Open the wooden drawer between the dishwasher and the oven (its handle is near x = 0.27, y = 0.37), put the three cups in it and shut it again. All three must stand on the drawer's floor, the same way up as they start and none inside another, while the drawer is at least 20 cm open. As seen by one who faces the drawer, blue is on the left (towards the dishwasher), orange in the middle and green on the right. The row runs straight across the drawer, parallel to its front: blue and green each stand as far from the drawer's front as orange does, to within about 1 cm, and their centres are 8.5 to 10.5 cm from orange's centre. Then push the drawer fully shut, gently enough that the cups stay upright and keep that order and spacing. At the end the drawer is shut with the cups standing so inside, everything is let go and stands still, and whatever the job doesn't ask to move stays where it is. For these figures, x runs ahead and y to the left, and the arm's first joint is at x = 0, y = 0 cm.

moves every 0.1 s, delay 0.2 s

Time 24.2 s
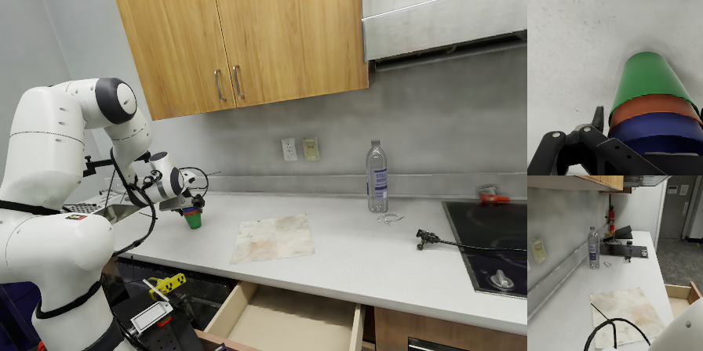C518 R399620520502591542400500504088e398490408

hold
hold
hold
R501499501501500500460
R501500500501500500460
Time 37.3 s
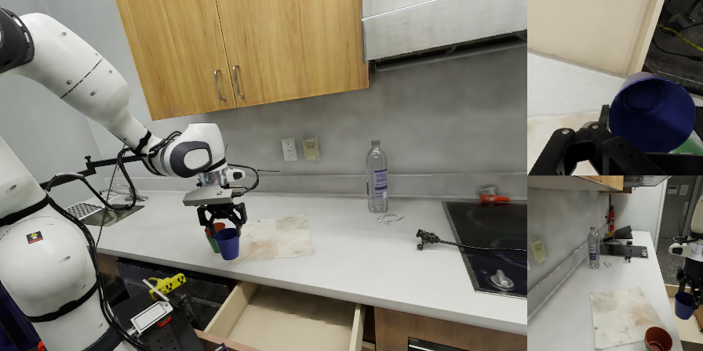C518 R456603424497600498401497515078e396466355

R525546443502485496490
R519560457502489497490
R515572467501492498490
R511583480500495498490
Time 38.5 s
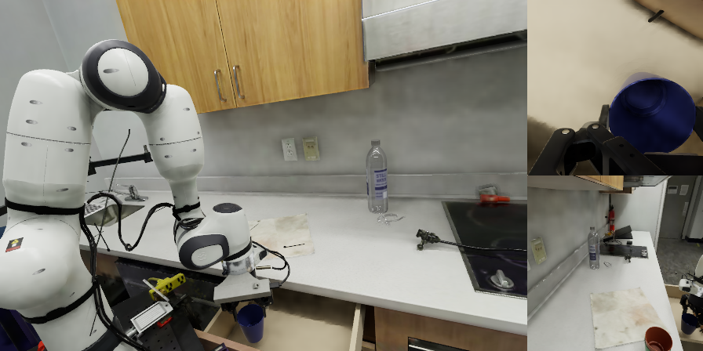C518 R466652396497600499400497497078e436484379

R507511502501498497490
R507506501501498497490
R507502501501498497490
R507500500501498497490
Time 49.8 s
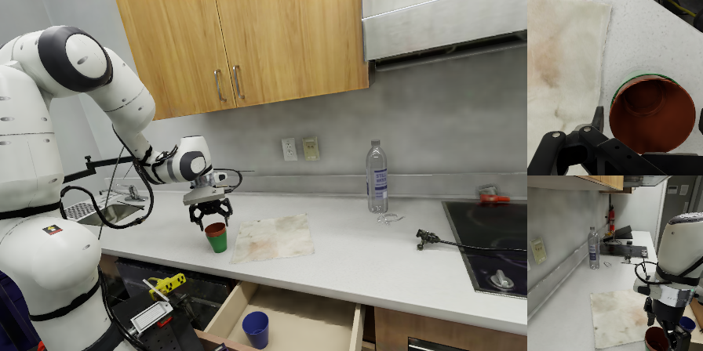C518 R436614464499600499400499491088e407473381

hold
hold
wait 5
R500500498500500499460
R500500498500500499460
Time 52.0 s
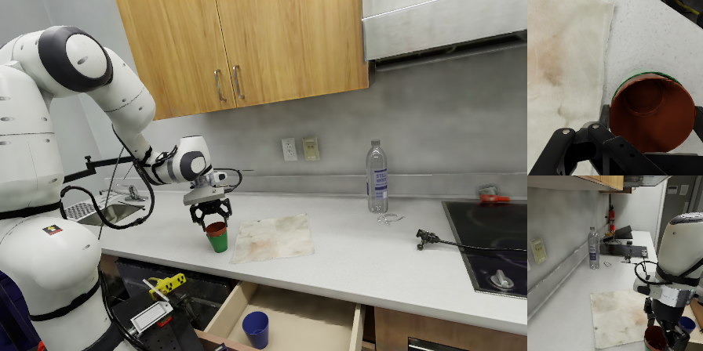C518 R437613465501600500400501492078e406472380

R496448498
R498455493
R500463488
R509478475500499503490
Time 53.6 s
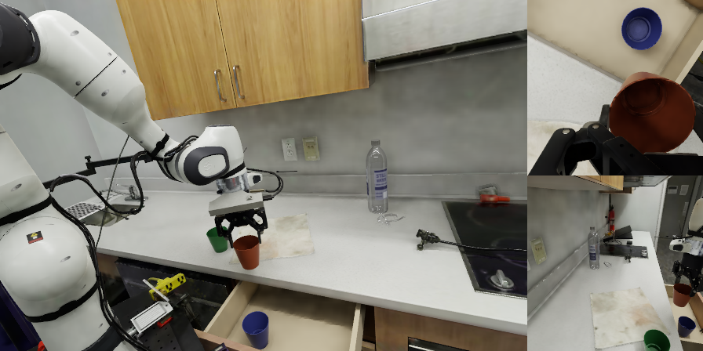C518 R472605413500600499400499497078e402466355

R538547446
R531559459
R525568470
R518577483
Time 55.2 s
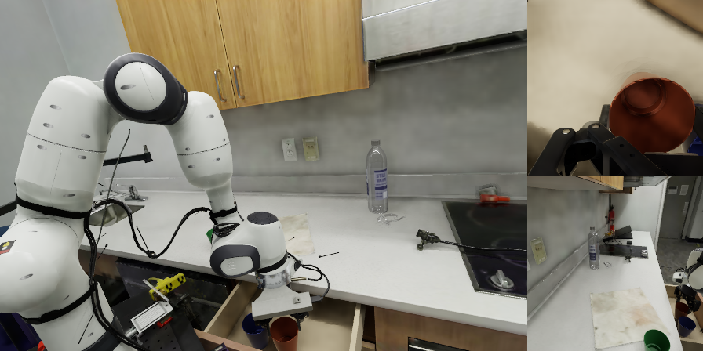C518 R488657386500600499400500496078e446491376

R505503504
R504503503
R503503502
R502502501
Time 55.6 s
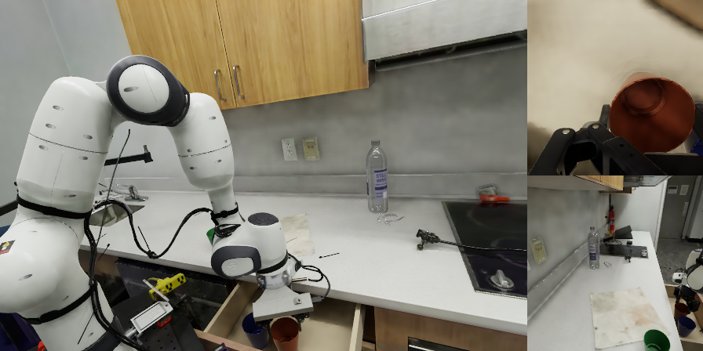C518 R488657386500600499400500496078e447491376

R501502501
hold
hold
hold
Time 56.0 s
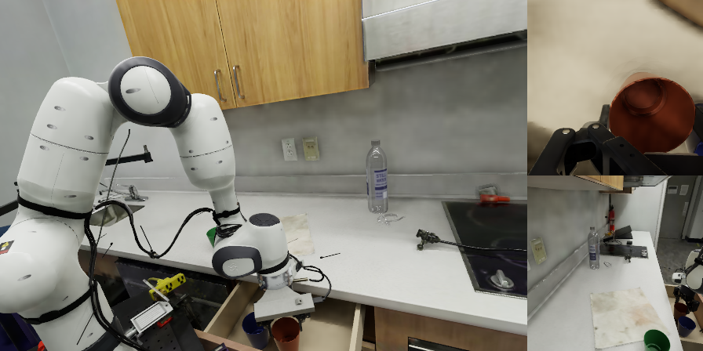C518 R489658386500600500400500495078e447492376

hold
R501501500500500500514
R501500500500500500510
R501500500500500500510
R500500500500500500506
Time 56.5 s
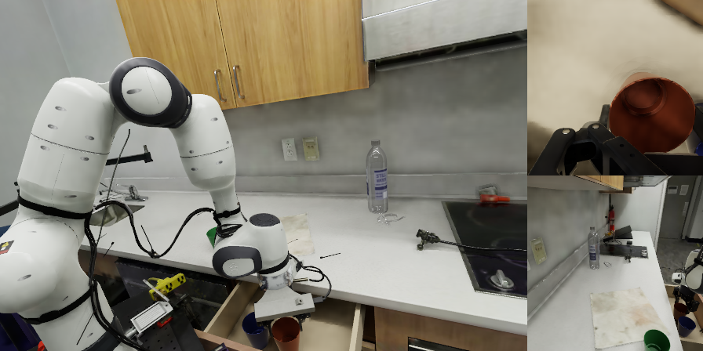C518 R489658387500600500400500495080e447492376

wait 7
R500491500
R500482500
R500462500
R499442499
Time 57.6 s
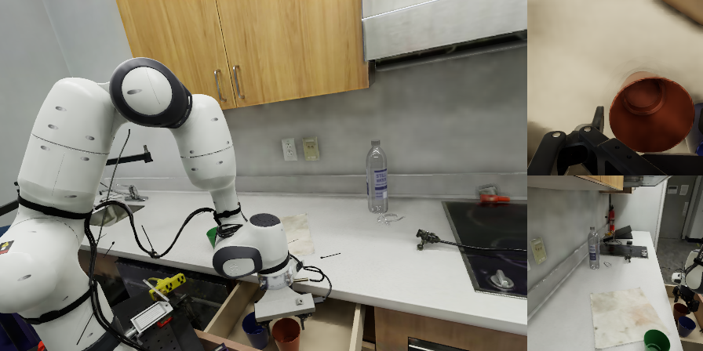C518 R489658387500600500400500495088e447491376

R493421501
R486406505
R474405515
R464410523
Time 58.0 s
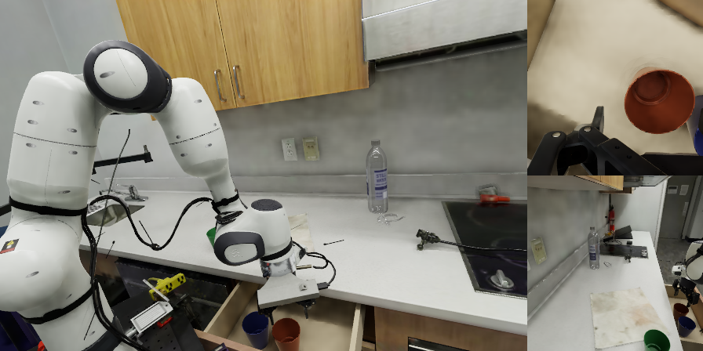C518 R493646387501600500400501494088e438484374

R452424535
R446436543500501501500
R439451553
R436461560
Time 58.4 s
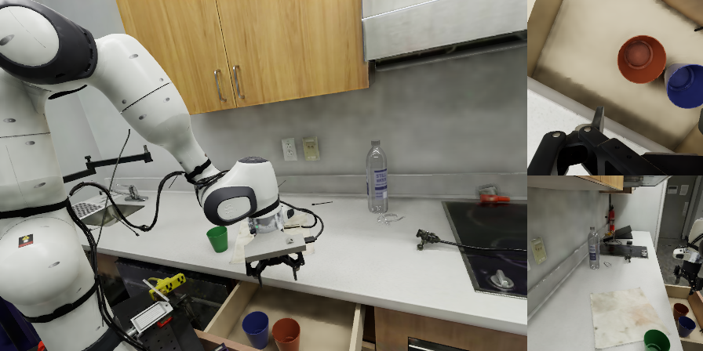C518 R488621396501600500400501493088e417471365

R434473564499500501500
R435481565
R437487565
R439490566
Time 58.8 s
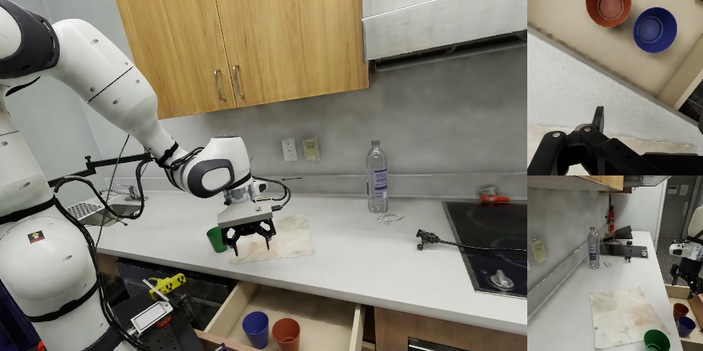C518 R472610417501600502400501492088e405467359

R442490567498501501500
R444490569498502501500
R451493563497502501500
R457496556497503502500
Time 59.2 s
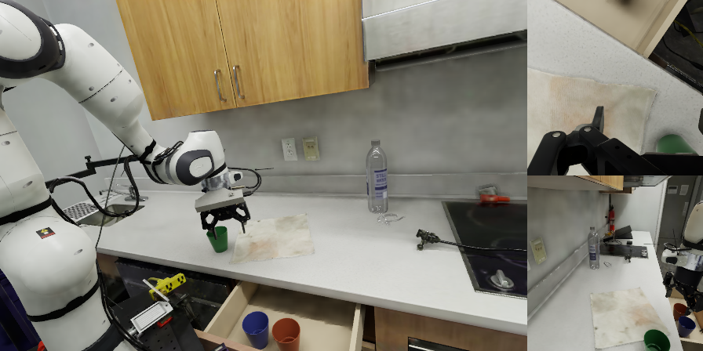C518 R453607438501600503401502490088e401467363

R468498543497503502500
R476500533496503501500
R484500522496503501500
R488500515496503501500
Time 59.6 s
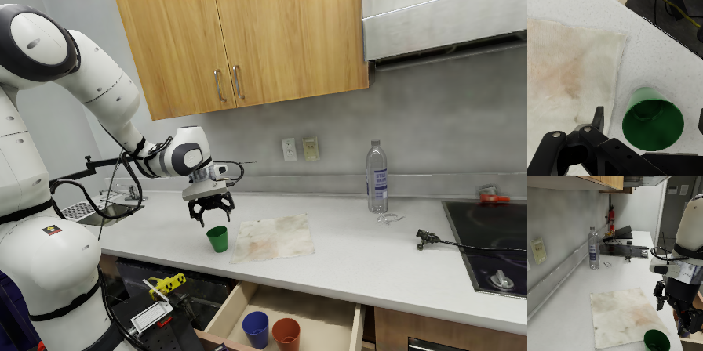C518 R441605456501600503401501489088e401468369

R492500508497503500500
R495500503497503500500
R496499499497503500500
R497499498497502500500
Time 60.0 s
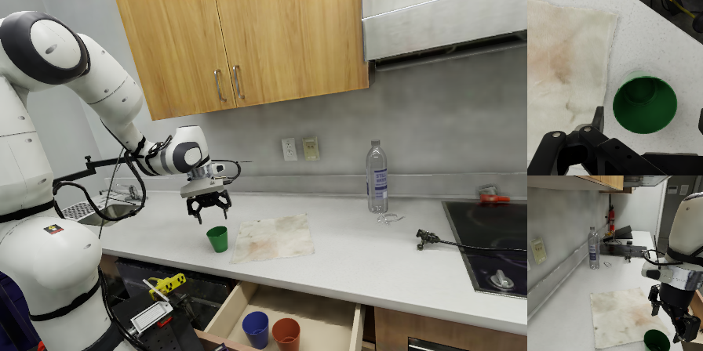C518 R438605461500600503401500489088e402469372

R497499498497502500500
R497499497497502500500
R497499497497502500500
R497499497497502500500
R497499497497502500500
R497499497497502500500
R497499498497502499500
hold
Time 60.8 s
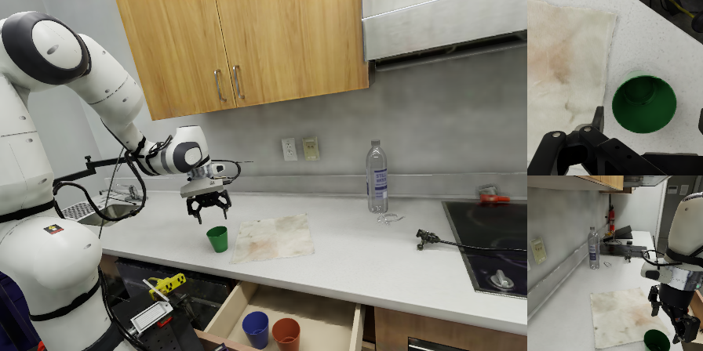C518 R437605461499600502400500490088e402469372

hold
R503500498
R504500498
R503500499
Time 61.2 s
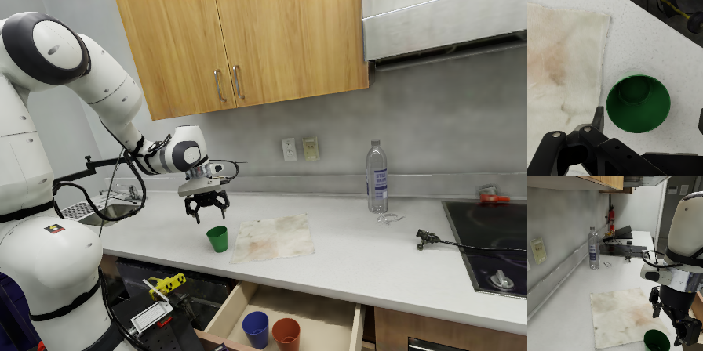C518 R436605461499600500400499492088e402469373

R502500499
hold
hold
hold
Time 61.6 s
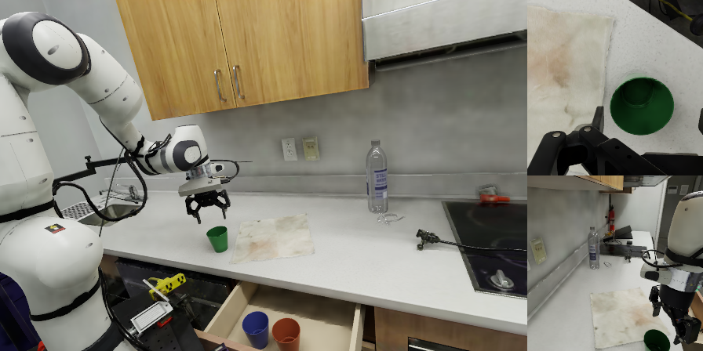C518 R437605461500600500400500492088e402469373

R500508502
R500515504
R501521506
R502525508
R502526510
R502523510
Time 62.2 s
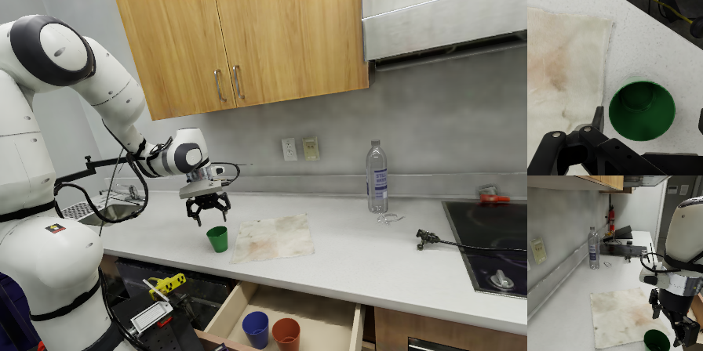C518 R436608461500600498400500492088e403470375

R502519509
R502513508
R502510507
R502509507
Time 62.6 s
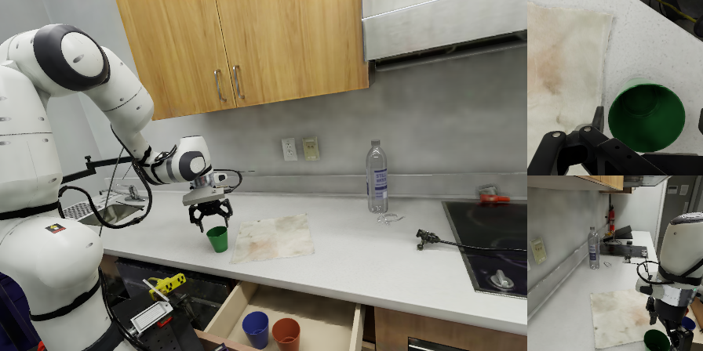C518 R437615462500600497400500492088e406472380

R502509507
R501510507
R501511507
R501508506
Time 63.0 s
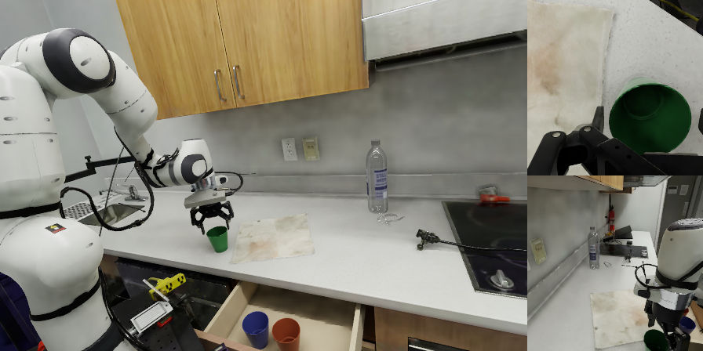C518 R437617463500600497400500492088e407473382

R501505505
R501502504
R501501504
R501500504
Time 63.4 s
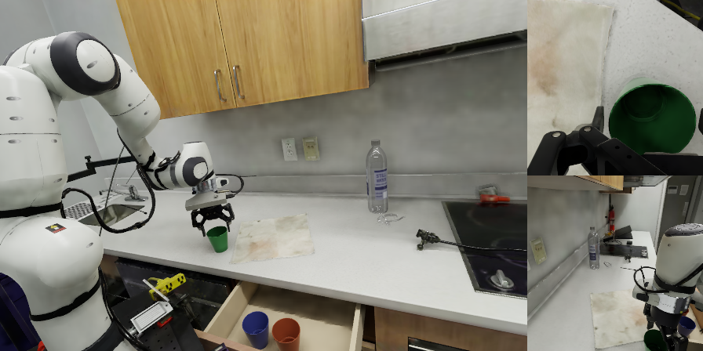C518 R437619463500600497400500492088e408474384

R501500504
R501501504
R501501503
R501501503
R501501503
R501501503
R501501503
R500501502
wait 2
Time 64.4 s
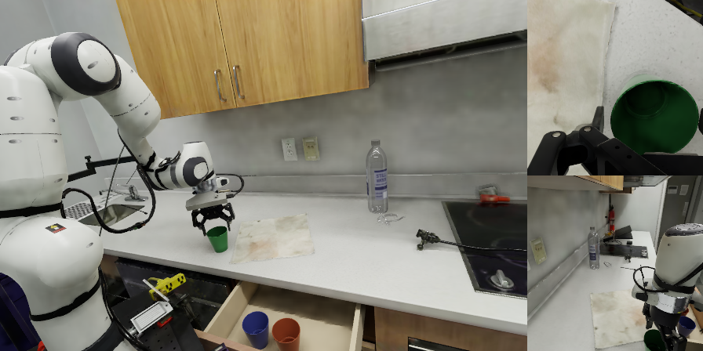C518 R437619464500600499400500492088e408475384

hold
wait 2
R499500498
R499500498
hold
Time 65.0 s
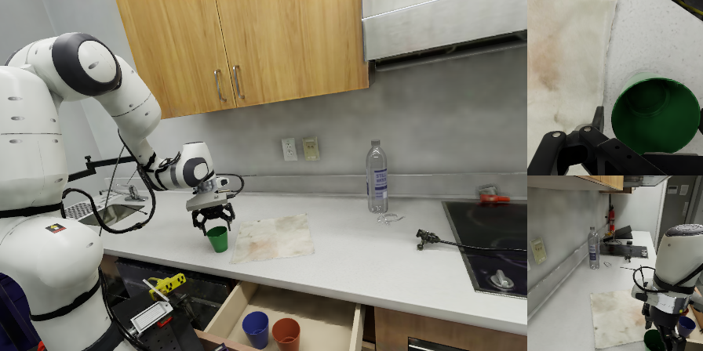C518 R437620465500600499400500492088e408475385

hold
hold
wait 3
R500498500500500500460
R500498500500500500460
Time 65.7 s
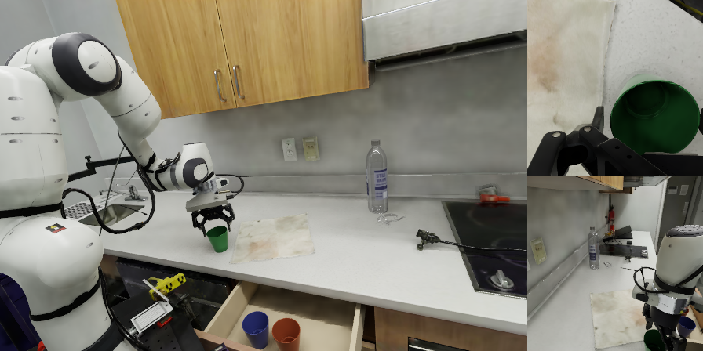C518 R437620464500600499400500492088e408475385

R500498500500500500460
R500499499500500500460
R500499499500500500460
R500499499500500500460
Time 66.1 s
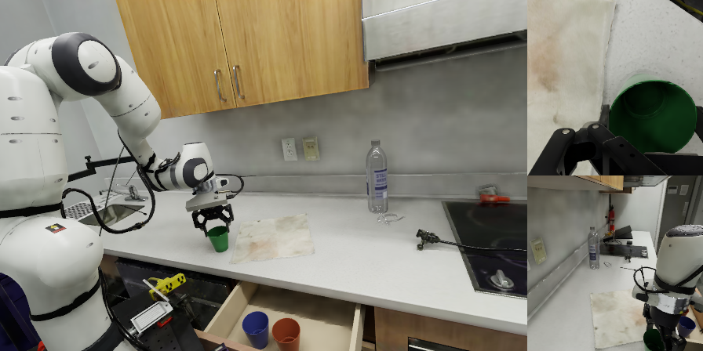C518 R437620465500600499400500492078e408475385

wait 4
R500490499
R501482499
R506474492
R510470484
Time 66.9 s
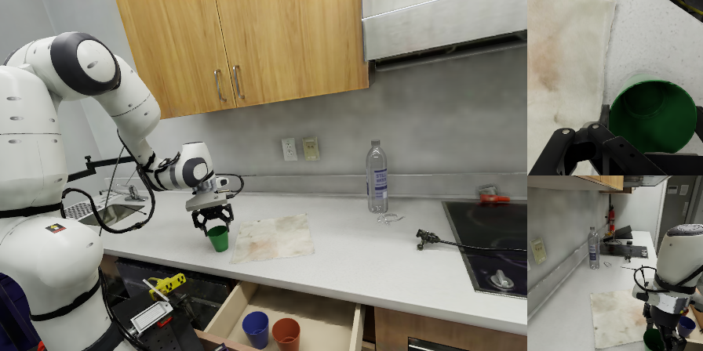C518 R437619465501600500400501492078e408474384

R523472467
R535477453
R547485438
R553492429500500503490
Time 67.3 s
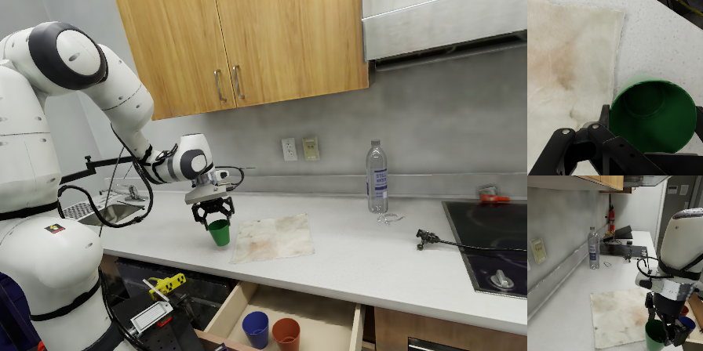C518 R442611461502600500400502492078e406471377

R554497425500500503490
R554499426
R554499429
R554499432
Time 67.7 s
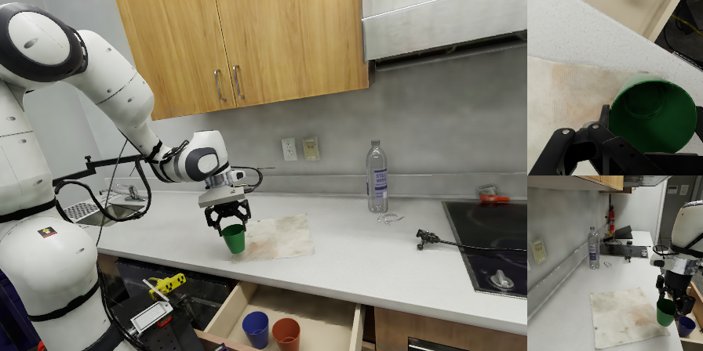C518 R459609440502600499400502494078e405468368

R555499433502500502490
R556500433
R557502433
R558504434
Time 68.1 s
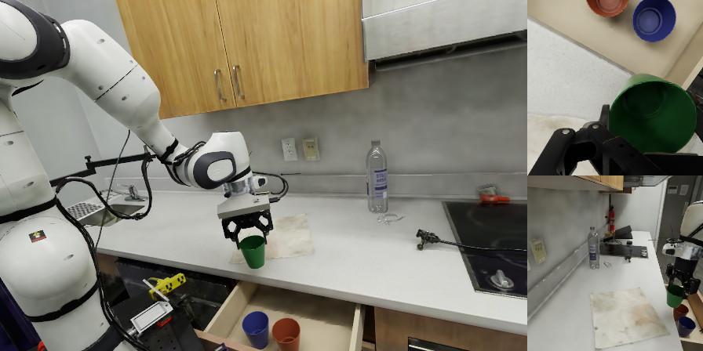C518 R476609417501600498400501495078e407468361

R559512436502499501490
R562519437
R560532444501499500490
R557543450
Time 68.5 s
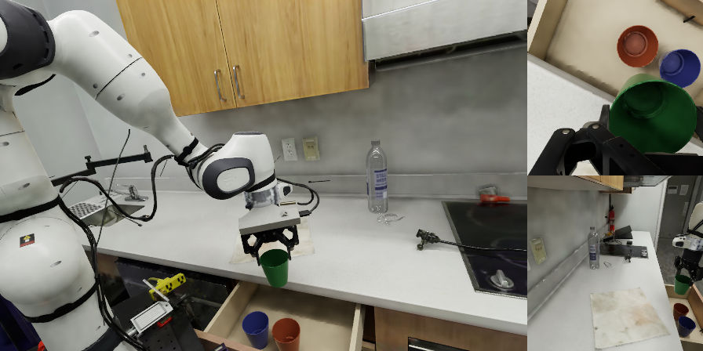C518 R491610395500600500400500496078e411468358

R548555462
R540564471
R530576483
R523585492
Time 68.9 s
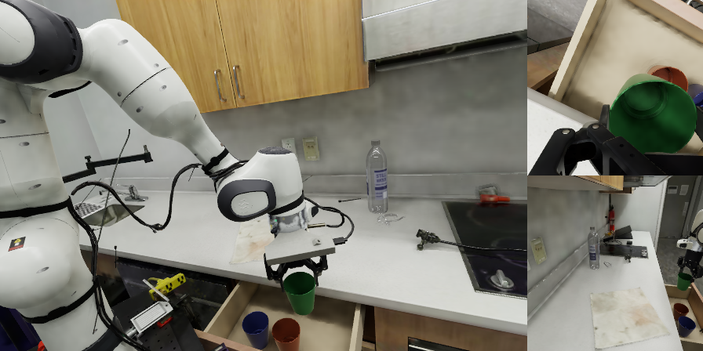C518 R504619379501600501400501497078e422472362

R517584498
R514579501
R513565502
R513553502
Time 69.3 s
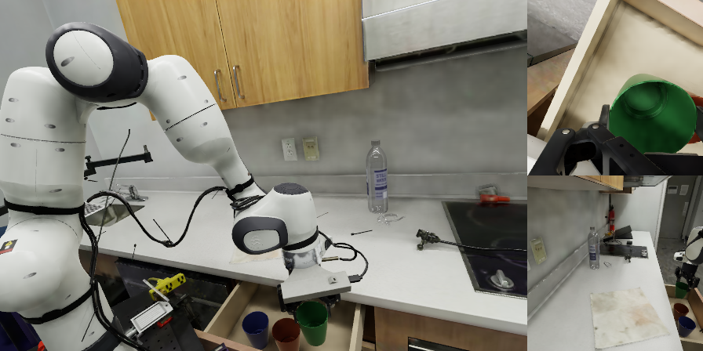C518 R507640375501600499400501496078e439483369

R512539502
R511531502
R510524502
R509520502
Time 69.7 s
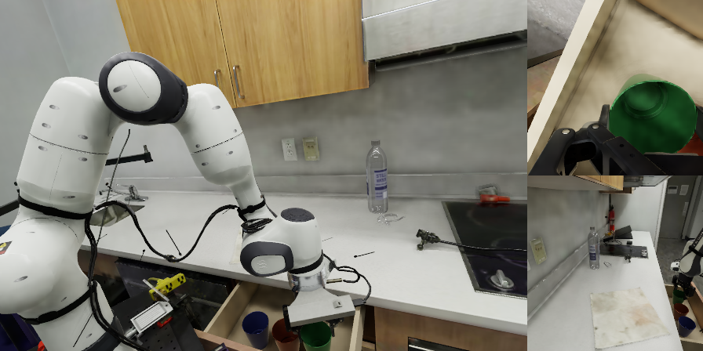C518 R508653375500600498400500495078e449492372

R508515502
R507512502
R506510502
R506510502
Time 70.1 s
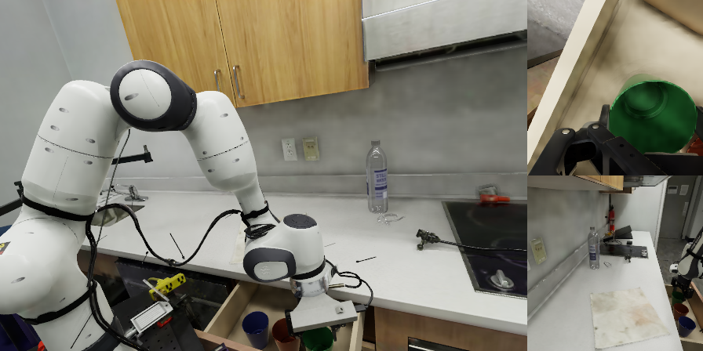C518 R509657375500600498400500495078e452495372

R505510502
R505509500
R504508500
R504507501
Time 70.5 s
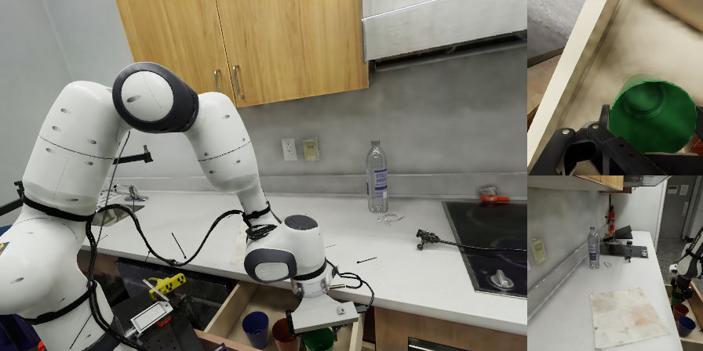C518 R510657376500600499400500495078e453496372

R504506501
R503506501
R503506501
R503506501
R503506501
R503506500
R503505500
R502504500
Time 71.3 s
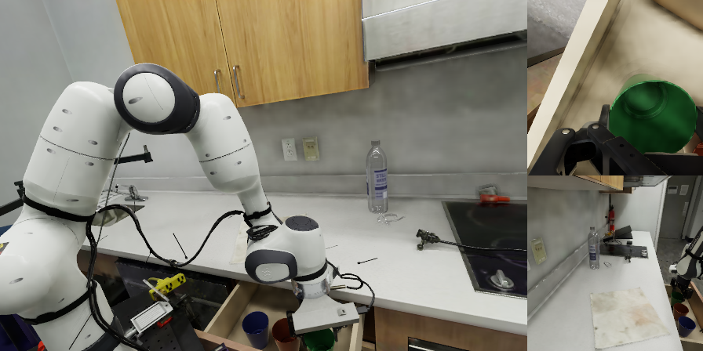C518 R510658376500600500400500495078e453496372

R502503500
R501502501
R501502501
hold
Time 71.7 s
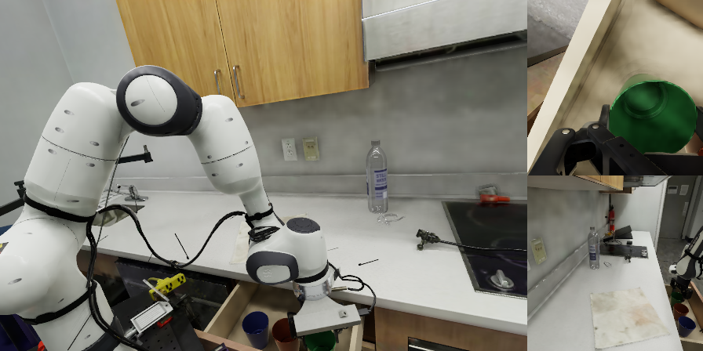C518 R510659376500600500400500495078e454497372

hold
hold
hold
hold
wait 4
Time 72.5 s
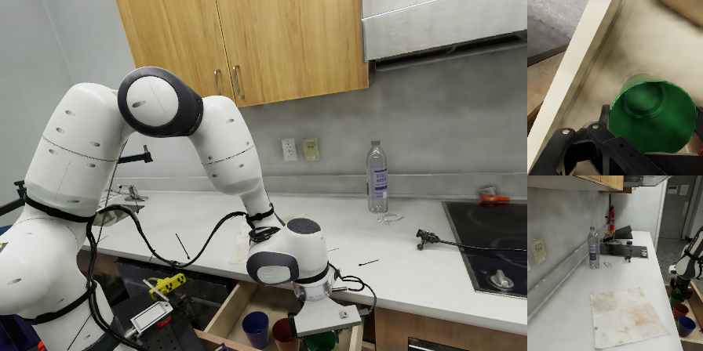C518 R511659376500600500400500495078e454497372

hold
R500499500500501500514
R500499500500501500510
R500499500500500500510
R500499500499500501506
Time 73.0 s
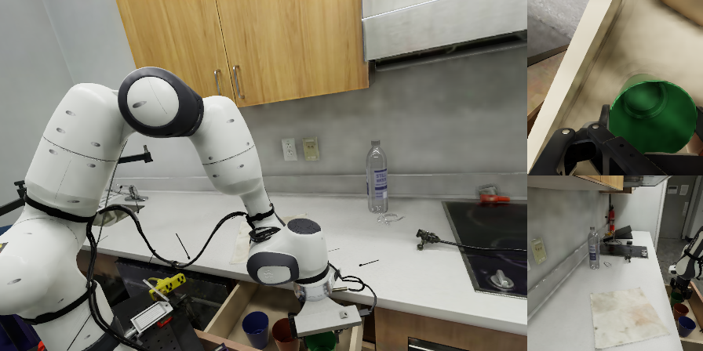C518 R511659376500600500400500495080e454498372

hold
hold
hold
R498500499
